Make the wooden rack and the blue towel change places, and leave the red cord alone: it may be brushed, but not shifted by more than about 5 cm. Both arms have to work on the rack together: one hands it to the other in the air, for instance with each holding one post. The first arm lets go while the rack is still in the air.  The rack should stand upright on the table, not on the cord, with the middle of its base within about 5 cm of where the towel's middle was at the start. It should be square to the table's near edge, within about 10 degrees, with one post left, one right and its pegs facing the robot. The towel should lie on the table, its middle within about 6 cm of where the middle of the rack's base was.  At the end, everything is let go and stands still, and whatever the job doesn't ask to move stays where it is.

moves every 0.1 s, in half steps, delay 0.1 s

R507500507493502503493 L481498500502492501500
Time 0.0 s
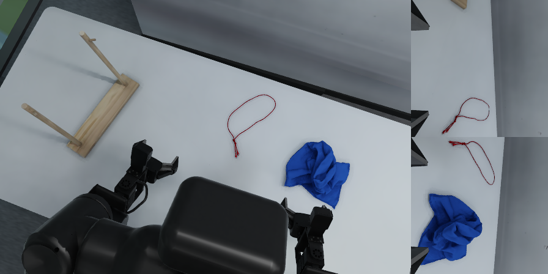C575 R573744267517562577598499479107e542678149 L466742308540558572588498453107e410679196

R513502516490504505493 L464496500504484501500
R528492535484508506495e547552542 L435494498504472501500e487468480
R535494542476510511500e557574570 L412494495506464502500e484462477
R549484560471510512500 L398494491507460504500
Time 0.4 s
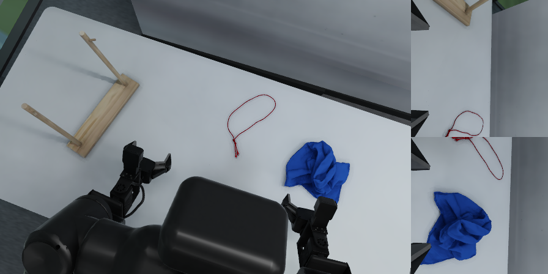C575 R576747270515575564597503474100e547687159 L455739309525554581595500470107e411675192

R558484571464514515500 L390494490508452503500
R573470586466520516500e628584703 L384492491508450503500e516474475
R550476570476514511500e643532636 L431498493503472502500e478482500
R566486560455516518500e674508666 L437496495505474503500
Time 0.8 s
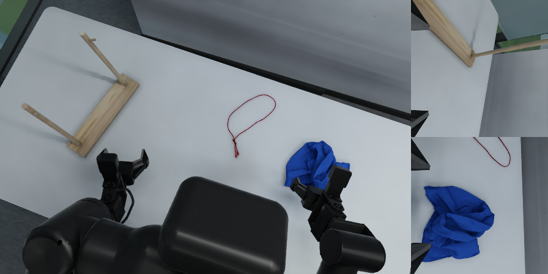C575 R581747278513586550594505466100e556701180 L436737309500550587600502499107e414670187

R588482574439522525500e730466686 L408490495509458501500
R609474590424526532500e786402705 L387490493509450501500e513500494
R631470588414532533500e787360723 L386488495511450502500e497506505
R658472572401538531500e759328740 L391486498511456502500
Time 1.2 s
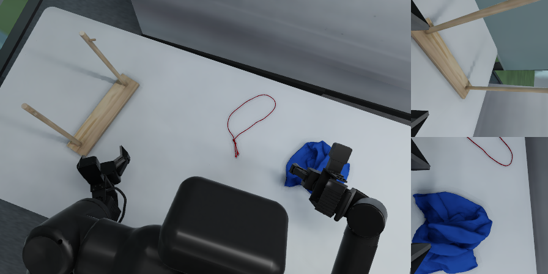C575 R580748290503592538593511465100e576700197 L417735307473544586596502529107e416670186

R678474549399542523500e704320729 L403488499509460501500
R691472533407544511500e643326710 L413488498508462503500e490518515
R674468523431540500500e587358659 L440490501506474502500e475510520
R629466522459528497500e542398611 L462492504503486502500
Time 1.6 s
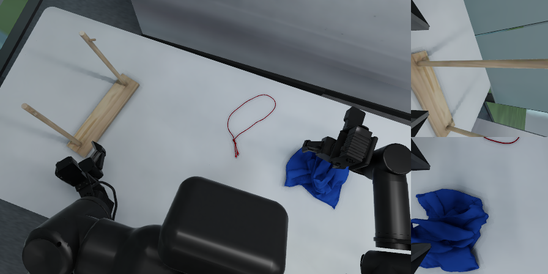C575 R597748299488599490585505447100e601682227 L396733307448539576583500556107e415673188

R561478520489510495500 L482496502502494501500
R506496509 L494500501e488500507
Le488498504
hold
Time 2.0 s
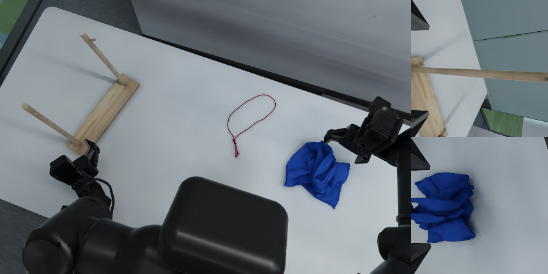C575 R604745302490598486582500443100e605672238 L394732307446538575581499559107e413673189

hold
hold
R498520496 L489506514500500500478
R495540492 L478512531500500500478
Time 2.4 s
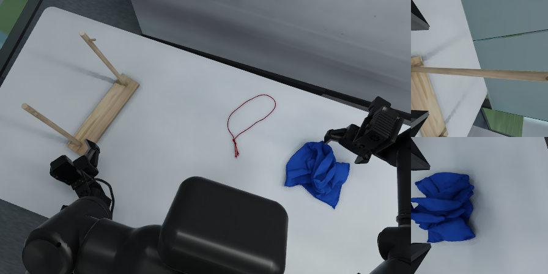C575 R604746302490598486582500443100e605673238 L394733307446538575581500559104e412673191

R492558487 L468510549502500501484e447520549
R490568486e494504506 L465512554e434516557
R489572483e493504507 L467512557
R498570482 L467512555
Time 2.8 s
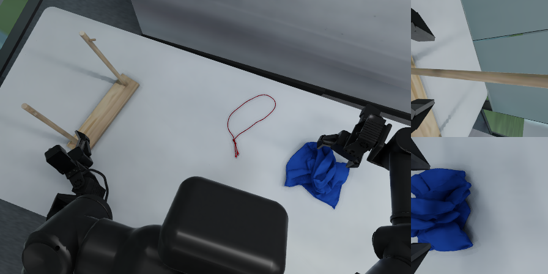C575 R602758300489598487582501443100e603674239 L387736315446539575581499559085e404677198

R493554488497500498500 L471508548503502502460e462512547
R490542489 L475506541503502502460e463506543
R496520495500502500462 L489504524499502502460
R499504497500502500462 L499498509500500500460
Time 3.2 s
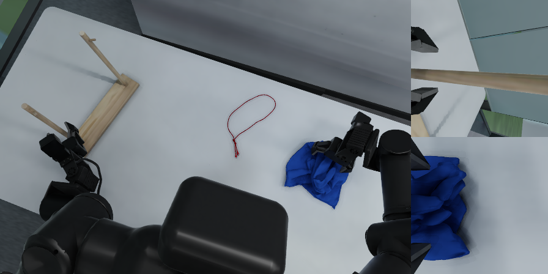C575 R602768298490598485582500443096e601676241 L382739323446538575581500558049e398679206

R501496498500500500460 L501496503502500501460
R497496493498500499470 L499494504502500501470
R498492492498500499466 L499496502500500500485e485492509
R498494489497500501472 L499496502500500500485e482490510
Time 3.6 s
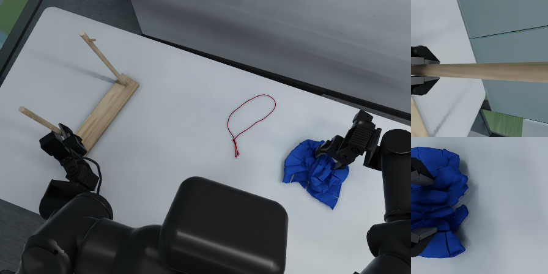C575 R602765299490599487582500443061e601676240 L382739324446538575581500559016e397679207

R499488487497500501465 L501484503500502500485
R499478490498500499465 L502474501
R501464498500500500460 L499454502
R500456500500500500460 L498442503
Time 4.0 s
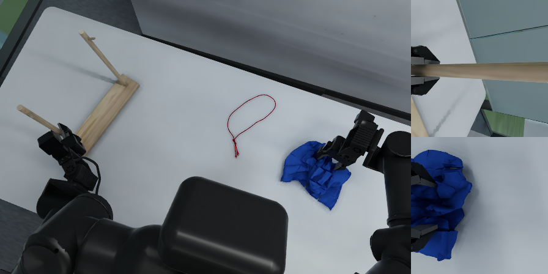C575 R601761297491598485582499443056e603675237 L382736323446539575581500558016e395677207

R502450501500500500460 L499436504
R500450500 L499436504
R502458501e529470485 L499448504
R502464501e529464488 L501460503
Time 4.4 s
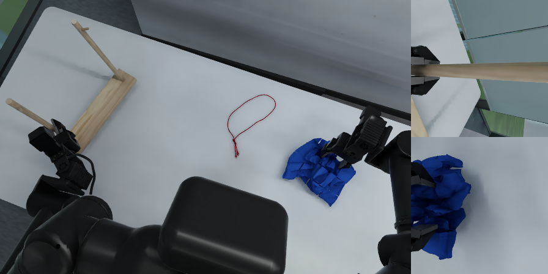C575 R601752298490598485582500443056e606673234 L382725324446539575581500558016e391671205

R507472500 L501478503
R502482501 L501488503
R500492500 L501494503
Re508488498 L501494503
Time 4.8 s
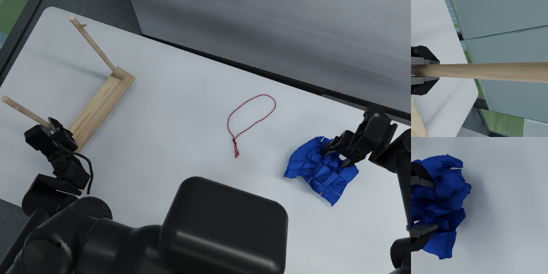C575 R601747298490598485582499443056e610669233 L382722324446538575581500558016e390669205

Re508488498 L501494503
R503496499 L501494503
L501494503
L501496503
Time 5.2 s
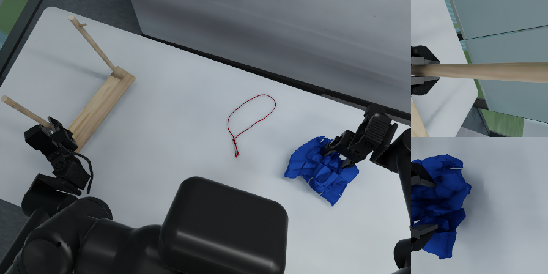C575 R602747297491598485582499443056e610668233 L382721324446538575581500558016e390669205

hold
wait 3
R481490504502504501490
R460480507502506501490
R427468512500508500490
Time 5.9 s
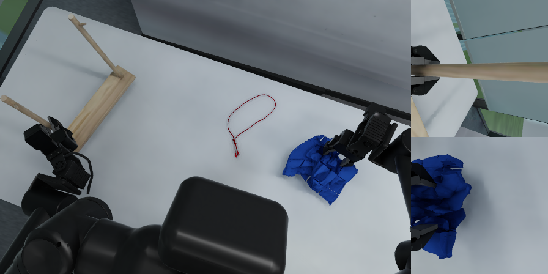C575 R599745298490598485581500441055e611668232 L382721324446538575581500558016e390669205

R405460514500512500490e509490494
R383468519502512501490e501492506
R380480520501510498490
R367490521502510501490
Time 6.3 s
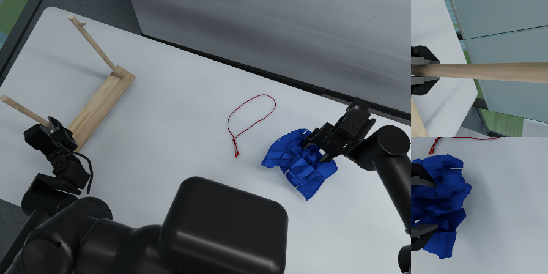C575 R580739302489598487574499433055e611668232 L382721324446538575581500558016e390669205

R365498520501510503490
R367502518499512502490e461524546
R365502520500512500490e455520554
R368498524503510499490
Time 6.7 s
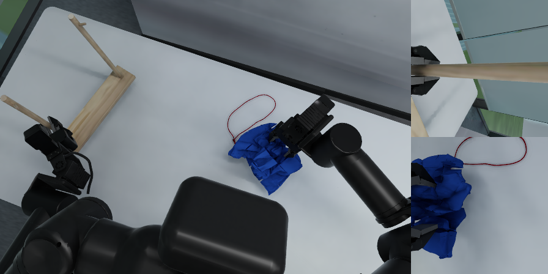C575 R550739307487598488565499424055e601675241 L382721324446538575581500558016e390669205

R366496523502510501490
R365498520501512503490
R364500519501512503490
R368512519500512500490e414508563
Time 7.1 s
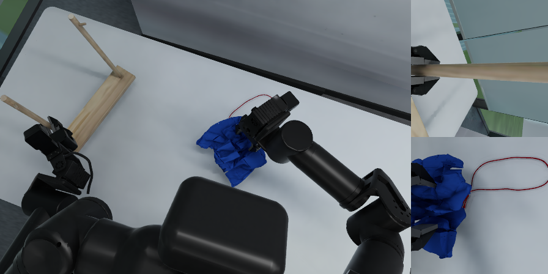C575 R523738312485598490557501418055e587680252 L382721324446538575581500558016e390669205

R372522521500510500490e406504560
R394546519500506500490 L505498503500502500490
R414570515500506500490 L513494506502506501490
R442570508 L520490510500510500490
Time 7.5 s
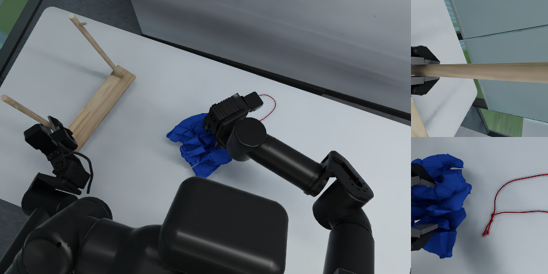C575 R501747316484598492551502414055e571681260 L383720325447537577582500557016e389668206

R458554502e455496518 L526490512500512500490
R482540502e478488519 L532486516499516502490
R497532505 L536484518499520502490
R502518504499502497522 L542480523500522500490
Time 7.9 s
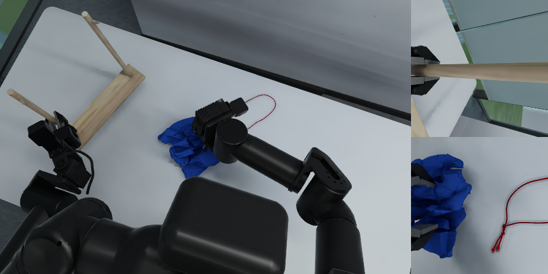C575 R495756317484598492551501414054e563682263 L389717328456537582588500547016e386666207

R498504499498502499522 L547478523500524500490
R498500499500500500518e504486512 L552476527499526502490
R498500499500500500505e506482513 L550478526499526502490
R506474506 L552478527500528500490
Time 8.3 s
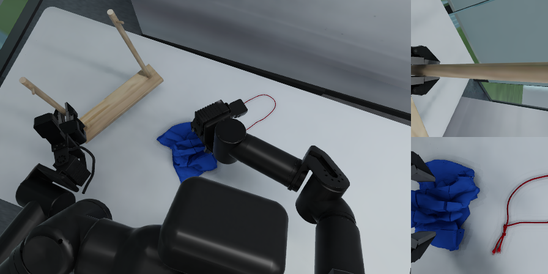C575 R495757316484598491550500413075e563681264 L398713333469537588594500533016e383663210

R505450503 L552480527499526502490
R506418509508496498520 L550484526499526502490
R510396511513490494520 L552486527500526500490
R515410517529478488514 L547490526499524502490
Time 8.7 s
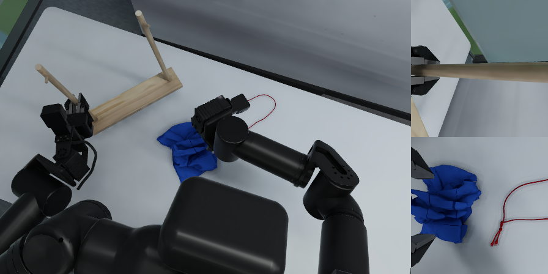C575 R497742317487599494553502415092e568675267 L410708339489537592599500512016e378660217

R519436522543468482500e542436527 L547492526499524502490
R525452514547462478500e543430526 L547492526500524500490e490504530
R530448520552460474500 L546496528500524500490e492506531
R530452517551460473500 L544496528500522500490
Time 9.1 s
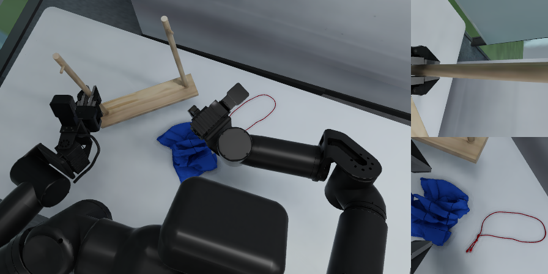C575 R501730322499596528574520436096e576664270 L421707344506538593600500494016e375659223

R526454515551460473500 L546498528500524500490
R527454513551460473500 L546500528500524500490
R528456511551460473500 L545500527499524502490
R529456514551462473500 L546502525499524502490
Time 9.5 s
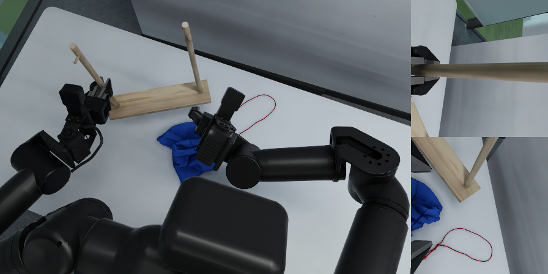C575 R504720326502580560590524465096e582656272 L429706349520537591598500479016e373659231

R530458512548462474500 L543500526500522500490
R528460511545464475500 L538502522500518500490
R530462512542468475500e541476481 L533502519500516500490
R527472510532474480500e537486479 L526502515500514500490
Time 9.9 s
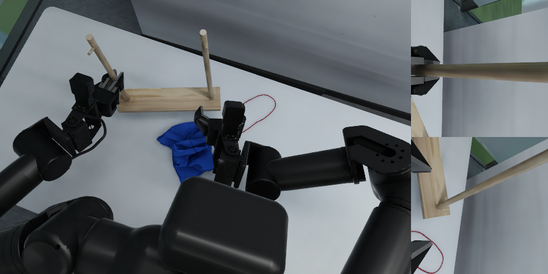C575 R508707329491549587599512503096e588647271 L439706354535537586593500463016e371658240

R525480509524480485500 L520502513499512502490
R517484506517486489500 L515504510499508502490
R516492505510492492500 L510504507
R509500501505494496500 L503504502
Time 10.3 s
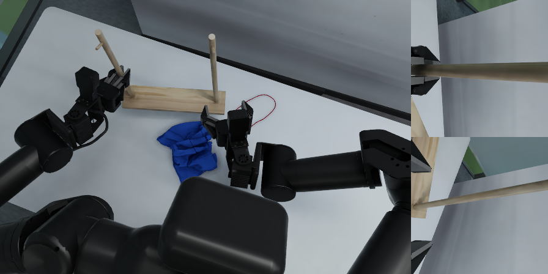C575 R511703331485537592599504514096e593645268 L442706356539537584590501457016e370658244

R507506500
R506506502 L498506499
R506504502 L498506499
R506504502 L498504499
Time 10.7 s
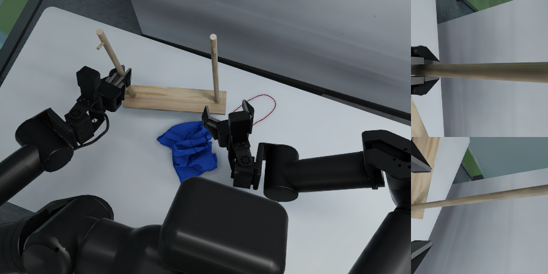C575 R511703331484536592599503516096e593644268 L443706356540537584590501457016e370658245

R504504501
hold
hold
hold
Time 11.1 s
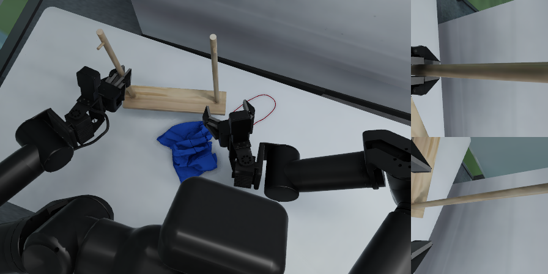C575 R512703331484536592599502516096e593644268 L443706356539538584590501457016e370658245

hold
R497508519498500499485
R495516537498500499485
R491518551500500500489
R490526556
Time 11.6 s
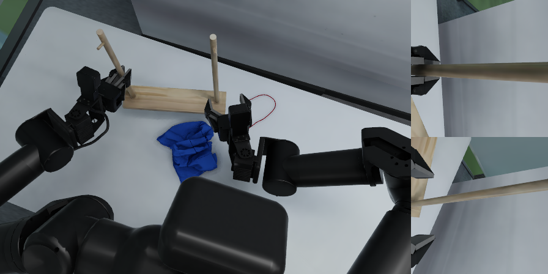C575 R512706338484537591599502516081e591645269 L443706356539538584590500457016e370658245

R489526557e483532504
R489526557500498500500e483536501
R491522547499498502465
R492518538500500500465
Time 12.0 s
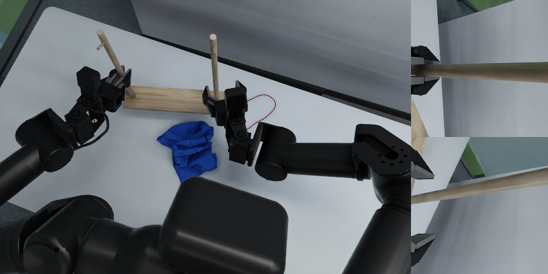C575 R510711348483537591598502517076e588649270 L443706356539538584590500457016e370658245

R492510519500500500460
R495504504500500500460
R498500499500500500460
R498500499500500500474e507512493
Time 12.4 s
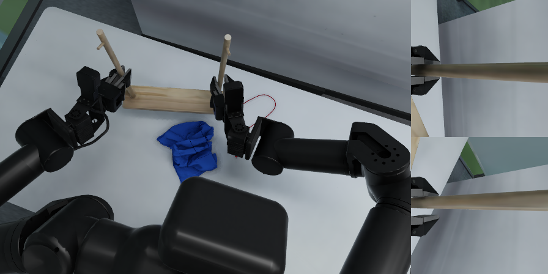C575 R509712352482537591598503518016e586651271 L443706356540538584590500457016e370658245

R503502499498500499486e508512491
R504504498498502499486
R503502499498502499486
hold
